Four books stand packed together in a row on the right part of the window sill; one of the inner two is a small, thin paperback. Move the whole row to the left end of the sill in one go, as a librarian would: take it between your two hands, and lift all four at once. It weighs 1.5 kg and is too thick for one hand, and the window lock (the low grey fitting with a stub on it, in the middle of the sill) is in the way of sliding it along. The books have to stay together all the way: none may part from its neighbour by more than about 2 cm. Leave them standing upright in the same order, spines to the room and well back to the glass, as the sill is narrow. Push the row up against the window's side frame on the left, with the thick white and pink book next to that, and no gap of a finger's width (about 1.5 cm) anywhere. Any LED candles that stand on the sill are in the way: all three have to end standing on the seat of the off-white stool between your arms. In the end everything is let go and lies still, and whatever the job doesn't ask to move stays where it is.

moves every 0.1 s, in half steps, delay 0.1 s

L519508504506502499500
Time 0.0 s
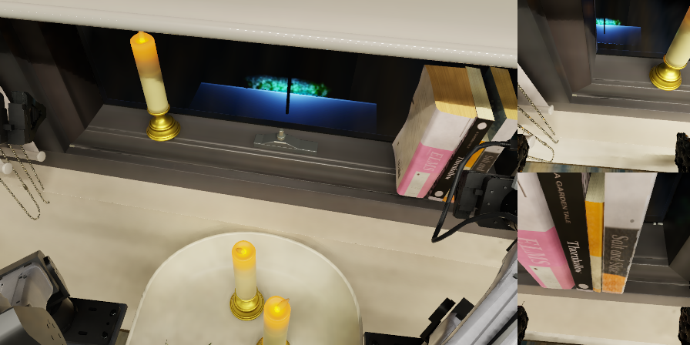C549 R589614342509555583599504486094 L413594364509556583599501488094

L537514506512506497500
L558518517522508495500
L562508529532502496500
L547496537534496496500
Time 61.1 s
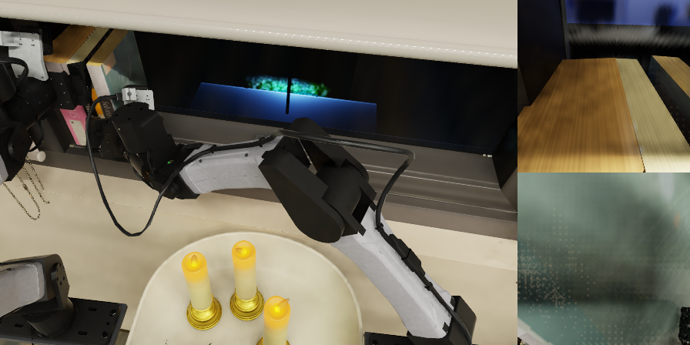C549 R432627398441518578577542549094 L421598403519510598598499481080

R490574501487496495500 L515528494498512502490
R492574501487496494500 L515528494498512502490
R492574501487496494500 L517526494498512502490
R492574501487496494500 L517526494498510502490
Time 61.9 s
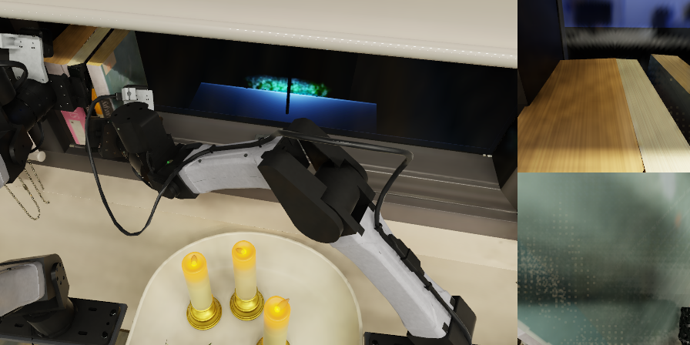C549 R432627398441517579577542549094 L421598403521508598598500479080

R494572499489496493500 L514524496494508501490
R491556495491494495500 L502538496488500501490
R487538490494492499500 L489552495482494502490
R484520486496490500500 L477564497476486505490
R482504482500490504500 L465578496470480506490
R482504482500490504500 L465578496470480506514
R482506484498490504500 L467576496470480506510
R482506484498490504500 L467578496470480506508
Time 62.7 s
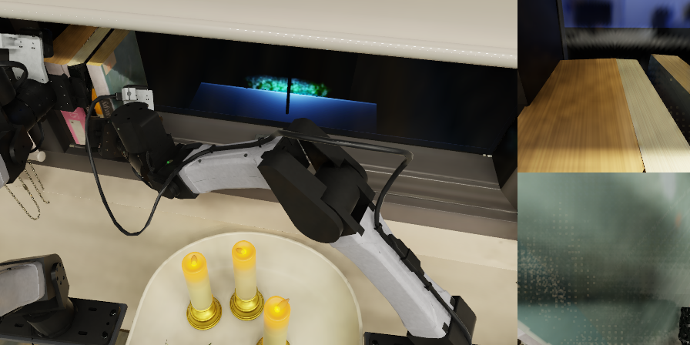C549 R432627398441517579577542548094 L421598403521507598598501479085

R482506482498488504500 L467580496468480506500
R482506482498488504500 L467584496468480506500
R482506482498488504500 L467584496468480506500
R482506482498488504500 L467592474464484504500
R482506482498488504500 L470602453462486503500
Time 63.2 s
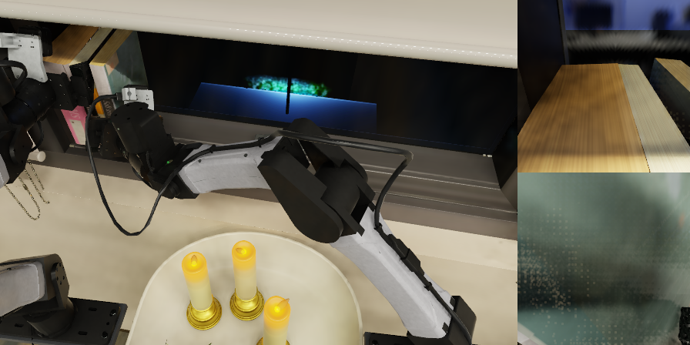C549 R432627398441517579577542548094 L421598403520506598598501480090

R482506482498488504500 L474600439460490501500
R482506484498490504500 L476596438460492499500
R505498491502498504500 L479594446459494497500
R528488497505506505500 L482598454459496497500
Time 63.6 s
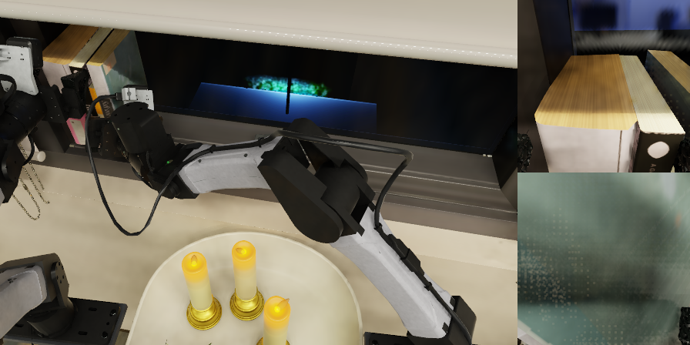C549 R432627398441517579577542548094 L419597395518506598598503482090

R551482504507514507500 L485600458459498495500
R572472511507524505500 L485598458459498495500
R589464499507526505500 L485586445463498492500
R601460486507526505500 L486574433469500490500
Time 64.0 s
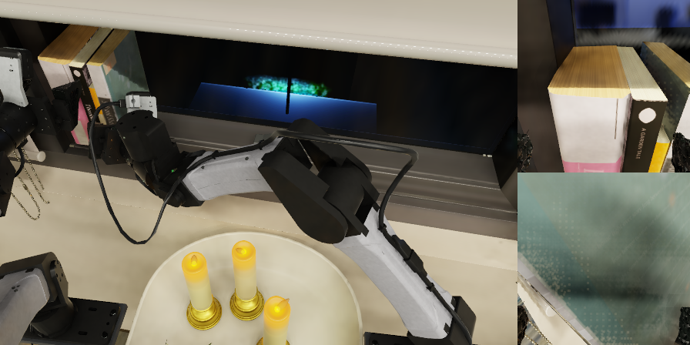C549 R434628395439515578575543550094 L418598388519507598598503481090

R593468485504524503500 L489574443469498490500
R578476478504520503500 L491570457468498488500
R568488480502516502500 L491570473468498488500
R570502479500516498500 L483564478470494487500
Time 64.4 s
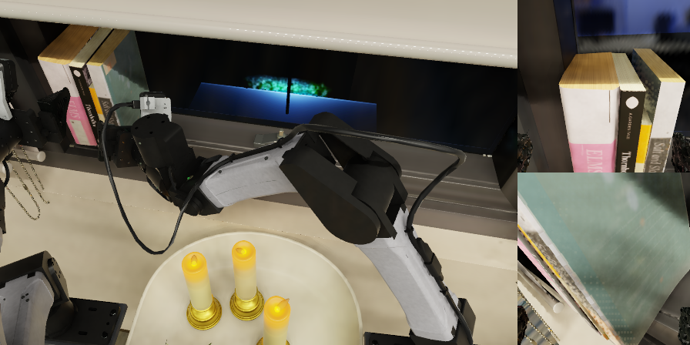C549 R441623388440512579575544550094 L417595380520504598598505480090

R565502486498516498500 L483554480474492489500
R558498497498516498500 L488552485476494489500
R555496501498516498500 L489556491474494489500
R551502502498516498500 L487558495473492489500
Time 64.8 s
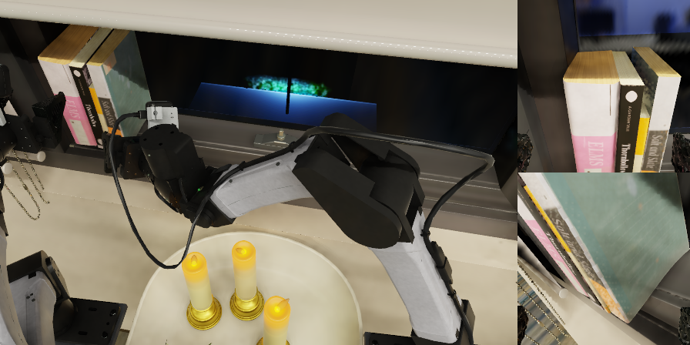C549 R445623383438513578574544551094 L416595377520503598598505480090

R551508502498516496500 L486560498472492487500
R546510500498514496500 L484558498472490487500
R546510500498514496500 L484558498473490489500
R549506502498514496500 L486554498474492489500
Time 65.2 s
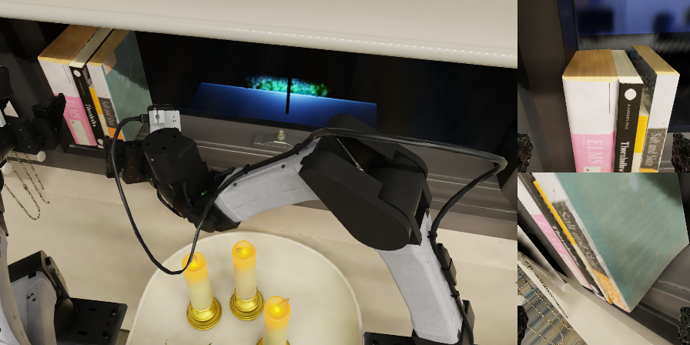C549 R446624380437514577573544552094 L416596377520504598598504480090

R547504504498514496500 L488548497476492489500
R543502509498514498500 L492540499481494490500
R542504513500516498500 L496534498485496492500
R542508517500516496500 L496524500487498494500
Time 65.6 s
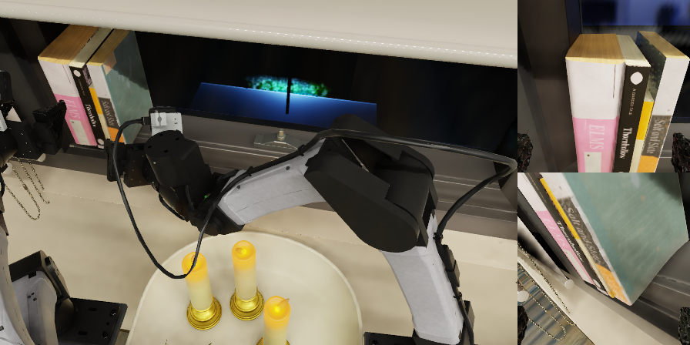C549 R446623378437514576573544552094 L415600376518510598598501482090

R542510517498516496500 L498518500491498495500
R542510517498516496500 L500510500496500497500
R542508517498516496500
R536506518500516496500
